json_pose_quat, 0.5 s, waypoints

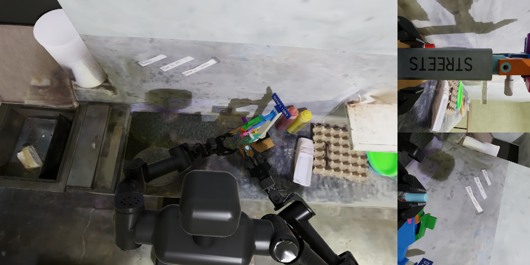R 319 -163 362, 85 52 1, 49 -80 34, 14. L 424 -148 131, 39 -92 -6, -92 -39 0, 69. Camera 37 29 1284, 34 2 -94, 8 -100 1
{"right": {"position": [0.319, -0.163, 0.362], "rotation": [0.071, -0.632, -0.305, -0.709], "gripper": 0.014}, "left": {"position": [0.424, -0.148, 0.131], "rotation": [0.377, 0.606, -0.404, 0.572], "gripper": 0.069}}

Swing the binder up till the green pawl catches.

{"right": {"rotation": [0.070, -0.632, -0.305, -0.709], "gripper": 0.000}, "left": {"position": [0.426, -0.150, 0.131], "rotation": [0.377, 0.607, -0.402, 0.573], "gripper": 0.004}}
